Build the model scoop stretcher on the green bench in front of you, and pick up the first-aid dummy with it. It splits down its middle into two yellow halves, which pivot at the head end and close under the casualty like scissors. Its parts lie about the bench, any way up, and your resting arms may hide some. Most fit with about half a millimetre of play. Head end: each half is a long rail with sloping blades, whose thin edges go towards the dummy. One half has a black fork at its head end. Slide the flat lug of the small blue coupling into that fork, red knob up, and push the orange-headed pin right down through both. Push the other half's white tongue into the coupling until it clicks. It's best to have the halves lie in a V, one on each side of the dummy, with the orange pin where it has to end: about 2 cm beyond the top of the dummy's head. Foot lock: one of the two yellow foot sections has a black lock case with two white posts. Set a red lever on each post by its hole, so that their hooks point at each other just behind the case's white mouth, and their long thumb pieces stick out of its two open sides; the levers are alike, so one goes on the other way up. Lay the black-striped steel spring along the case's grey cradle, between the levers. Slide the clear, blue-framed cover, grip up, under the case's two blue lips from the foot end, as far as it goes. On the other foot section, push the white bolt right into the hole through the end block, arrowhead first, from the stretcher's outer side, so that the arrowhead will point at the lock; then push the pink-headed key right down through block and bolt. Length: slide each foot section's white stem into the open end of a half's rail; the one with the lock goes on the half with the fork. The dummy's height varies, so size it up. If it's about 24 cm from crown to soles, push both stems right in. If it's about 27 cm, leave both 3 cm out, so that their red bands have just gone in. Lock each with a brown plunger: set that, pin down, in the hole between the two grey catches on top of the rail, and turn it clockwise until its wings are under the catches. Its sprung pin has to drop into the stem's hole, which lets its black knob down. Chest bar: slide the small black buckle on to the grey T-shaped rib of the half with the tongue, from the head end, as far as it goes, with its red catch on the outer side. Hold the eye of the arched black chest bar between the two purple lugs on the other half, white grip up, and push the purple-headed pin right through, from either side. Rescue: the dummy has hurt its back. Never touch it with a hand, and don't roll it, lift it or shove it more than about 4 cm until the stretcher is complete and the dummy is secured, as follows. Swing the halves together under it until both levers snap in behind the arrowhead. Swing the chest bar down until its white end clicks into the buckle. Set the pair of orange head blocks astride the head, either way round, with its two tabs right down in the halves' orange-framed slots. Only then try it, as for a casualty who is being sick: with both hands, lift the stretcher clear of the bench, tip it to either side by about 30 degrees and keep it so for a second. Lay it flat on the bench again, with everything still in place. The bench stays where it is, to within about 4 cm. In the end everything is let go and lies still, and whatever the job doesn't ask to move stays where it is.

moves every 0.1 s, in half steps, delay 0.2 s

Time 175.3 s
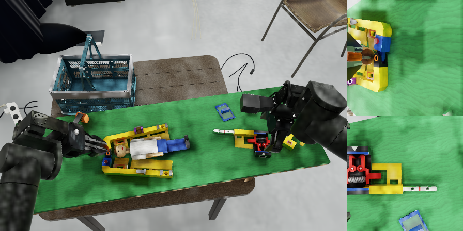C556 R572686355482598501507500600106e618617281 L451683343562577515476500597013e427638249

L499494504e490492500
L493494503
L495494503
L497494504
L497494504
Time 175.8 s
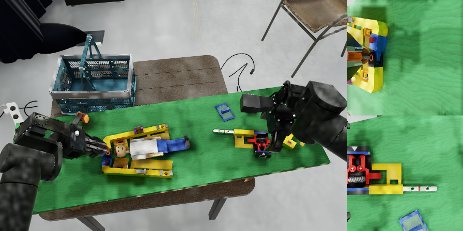C556 R572686355482598501507500600106e618617281 L451685344562577515475501597013e427637250

L495494503
L495494503
L495494503
L497494504
L497494504
L497496504
L497496504
L497496504
L498496502
L498496502
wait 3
L498500500
L500502498
L501508496
L500514498
L500514498
L500508498
L502504500
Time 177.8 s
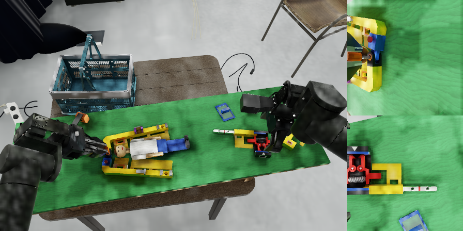C556 R572686355482598501507500600106e618617281 L451685343561577516475500597013e427637249

L502504500
hold
hold
hold
hold
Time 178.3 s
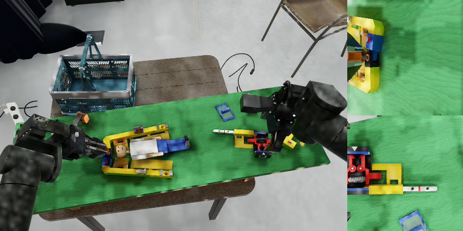C556 R572686355482598501507500600106e618617281 L451686343561577516475500597013e427637249

hold
L502506500
L502512500
L502512500
L500512500
L500514500
L500510500
L500504500
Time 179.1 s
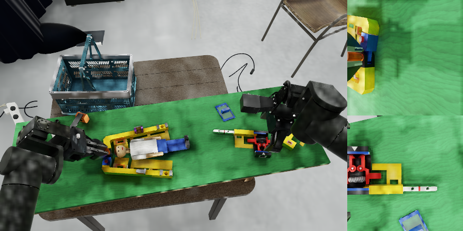C556 R572686355482598501507500600106e618617281 L451689344561577516475500597013e427638250

hold
L500504498
L500504498
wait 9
L500504498500500500516
L500504498500500500516
L500502498498500500513
hold
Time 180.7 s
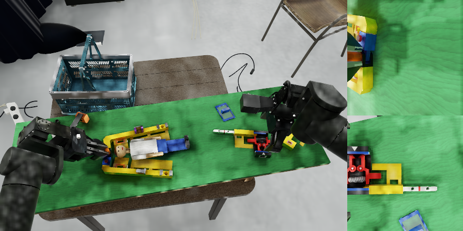C556 R572686355482598501507500600106e618617281 L451690344561577516475500597019e427638250

L500496502
L500494502
L500494500
L496486499
L490478498
L480466497
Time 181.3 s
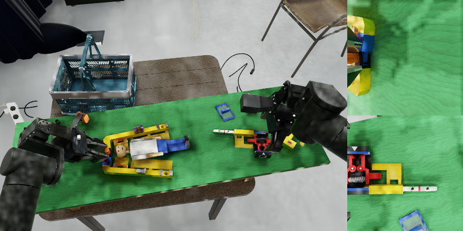C556 R572686355482598501507500600106e618617281 L451690343561577516475501597027e427638250

L476456496
L476452498
L480450499
L488466500
L493482503
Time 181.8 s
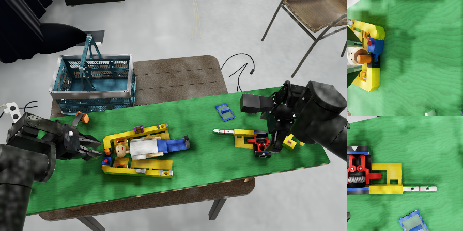C556 R572686355482598501507500600106e618617281 L447682342561577515475501597027e425637249

L496494501
L496494501
L498494502
L498494502
L498492502e490494498
L498492502
L496494501
L498494502
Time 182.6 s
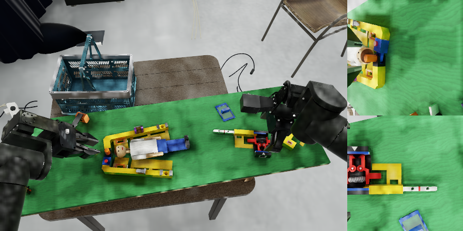C556 R572686355482598501507500600106e618617281 L446680342562577515475501597027e423636248

L498494502
L498496502
hold
hold
hold
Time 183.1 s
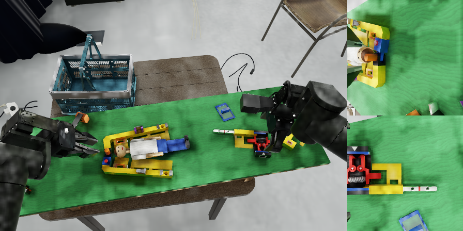C556 R572686355482598501507500600106e618618281 L446679342561577516475500597027e423635248

hold
R498516500
R498534500
R496546497
R496550497
R496546497
R496540497
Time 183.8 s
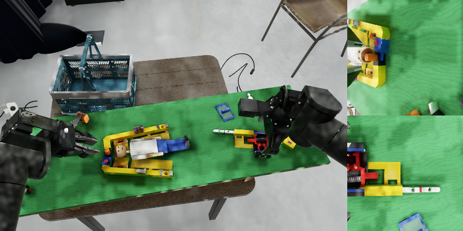C556 R571692355482598501507500600106e616620281 L446679342562577516475500597027e423635248

R496530499
R496522497
R500512498500500500460
R500506498500500500460
R500502500500500500460
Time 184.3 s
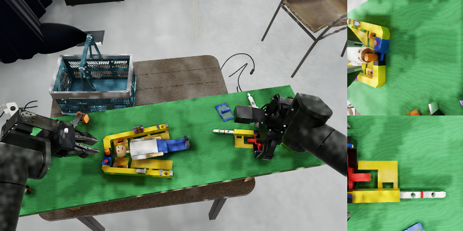C556 R570699355482598501507500600103e614623281 L446679342562577516475500597027e423635248

R502502500500502500460
R502502500500500500460
R500502500500500500460
hold
hold
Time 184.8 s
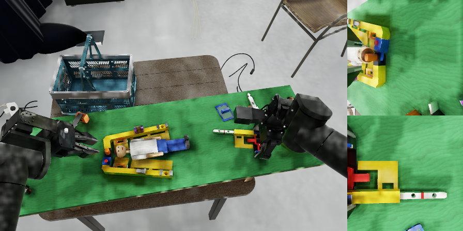C556 R570700355482598501507500600088e613623282 L446679342562577516475500597027e423635248

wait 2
R491482505500498500490
R482464509500494500490
R445460528500484500490
R414466543502476500490
R386480553502474500490
R385490559502474500490
R393502552502474500490
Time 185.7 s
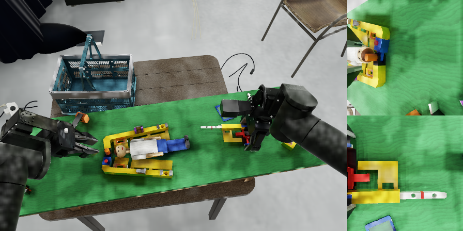C556 R557694360482598498495501600088e604621288 L446679342562577516475500597027e423635248

R412510547500478500490
R446520532500486498490
R473524520502492498490
R496518510
R501504504
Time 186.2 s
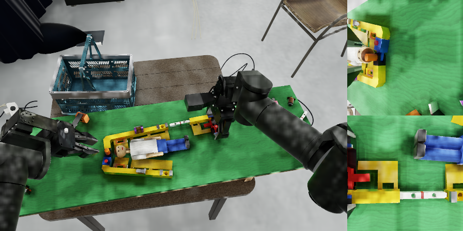C556 R535698369482598495476501597088e578618297 L446679342562577516475500597027e423635248

R501496504
R501496504
R502496502
R502496502
R502496502
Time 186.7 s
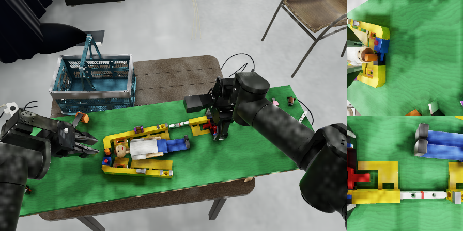C556 R535699370483598495476501597088e574618297 L446679342562577516475500597027e423635248

R502498502
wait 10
R500502500
R498504500
R494504499
R488502498
R488500498
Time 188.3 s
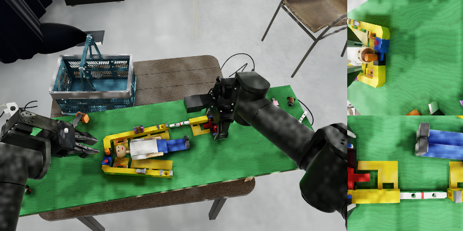C556 R535699370483598495476500597088e574618297 L446679342562577516475500597027e423635248

R488500498
R486500496
R485500496
R485502496
R488502496
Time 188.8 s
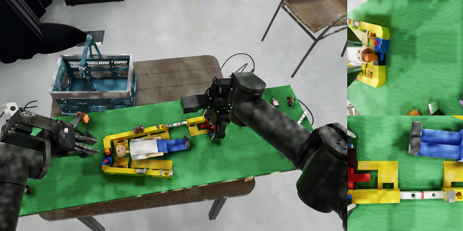C556 R532699370483598496476500597088e573618297 L446679342562577516475500597027e423635248

R494502497
hold
hold
R486502496
R473500492
R465500490
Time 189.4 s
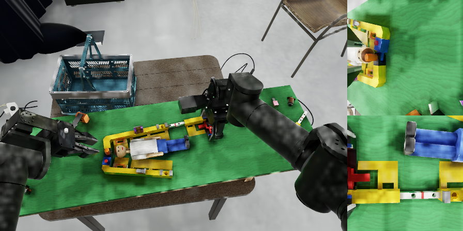C556 R531699370483598496476500597088e572618297 L446679342562577516475500597027e423635248

R467500491
R467502491
R469502493
R479500495
R485500496
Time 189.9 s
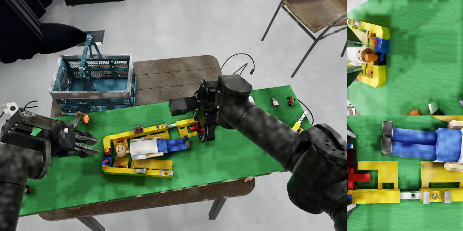C556 R523700368483598495476500597088e568618296 L446679342562577516475500597027e423635248

R484500497
R480500497
R486500498
R488500496
R486500496
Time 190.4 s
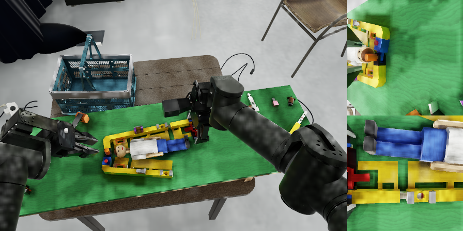C556 R519700367483598495476500597088e564618296 L446679342562577516475500597027e423635248

R483500495
R488500496
R496500499
hold
hold
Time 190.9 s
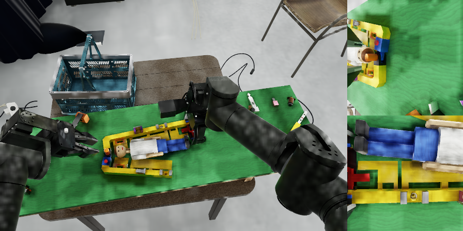C556 R516700366483598495476500597088e562618296 L446679342562577516475500597027e423635248

hold
hold
R498500500500500500519
R498500500500500500519
R498500500500500500518
R502500500500500500507
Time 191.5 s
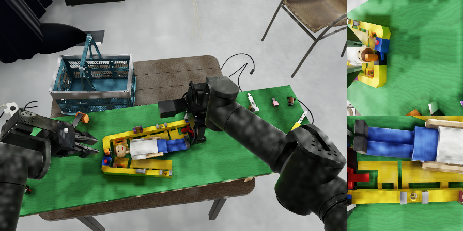C556 R516700366483598495476500597094e562618296 L446679342562577516475500597027e423635248

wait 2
R504500501
R504502501
R504490501
R506480501
R508464501
R508454503
